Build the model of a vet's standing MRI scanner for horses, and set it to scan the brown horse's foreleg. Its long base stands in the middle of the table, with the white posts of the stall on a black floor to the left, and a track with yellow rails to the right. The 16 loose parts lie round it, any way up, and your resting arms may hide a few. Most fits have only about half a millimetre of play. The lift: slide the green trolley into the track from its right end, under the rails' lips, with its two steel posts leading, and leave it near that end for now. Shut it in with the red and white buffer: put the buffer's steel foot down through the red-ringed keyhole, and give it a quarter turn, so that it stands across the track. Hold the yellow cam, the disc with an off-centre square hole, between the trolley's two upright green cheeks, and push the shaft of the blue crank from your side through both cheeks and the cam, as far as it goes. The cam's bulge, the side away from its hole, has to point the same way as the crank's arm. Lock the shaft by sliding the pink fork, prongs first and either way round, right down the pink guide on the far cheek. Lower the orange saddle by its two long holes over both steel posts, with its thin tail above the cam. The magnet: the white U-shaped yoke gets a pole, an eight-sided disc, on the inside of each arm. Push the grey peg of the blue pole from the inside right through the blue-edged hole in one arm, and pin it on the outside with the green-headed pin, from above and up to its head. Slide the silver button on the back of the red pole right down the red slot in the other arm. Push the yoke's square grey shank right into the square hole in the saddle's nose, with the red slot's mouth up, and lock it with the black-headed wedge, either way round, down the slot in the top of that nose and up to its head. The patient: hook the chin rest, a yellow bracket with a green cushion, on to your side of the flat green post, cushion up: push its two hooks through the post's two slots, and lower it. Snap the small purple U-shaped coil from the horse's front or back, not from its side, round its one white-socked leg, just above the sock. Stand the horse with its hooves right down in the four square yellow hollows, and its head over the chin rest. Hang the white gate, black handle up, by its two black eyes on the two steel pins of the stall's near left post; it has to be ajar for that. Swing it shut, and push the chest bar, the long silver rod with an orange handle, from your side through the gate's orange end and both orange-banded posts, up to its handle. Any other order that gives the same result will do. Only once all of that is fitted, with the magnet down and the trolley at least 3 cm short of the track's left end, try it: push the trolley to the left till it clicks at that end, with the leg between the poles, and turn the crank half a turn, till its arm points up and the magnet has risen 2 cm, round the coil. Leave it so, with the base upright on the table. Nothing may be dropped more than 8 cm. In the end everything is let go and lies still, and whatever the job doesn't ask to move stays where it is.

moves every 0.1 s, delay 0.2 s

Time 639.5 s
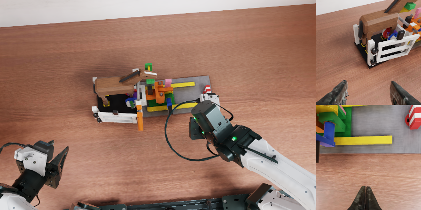C571 R536702310479584549598517513000 L439675284531545584594501465040

R481509509486483520500
R470509521485484518500
R464503532488487518500
R465498535491489517500
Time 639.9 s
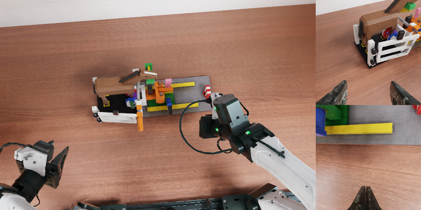C571 R539708310463586535593533517000 L439675284531545584594501465040

R469503535491492516500
R472508536491493515500
R477508531492494513500
R480508528494495512500
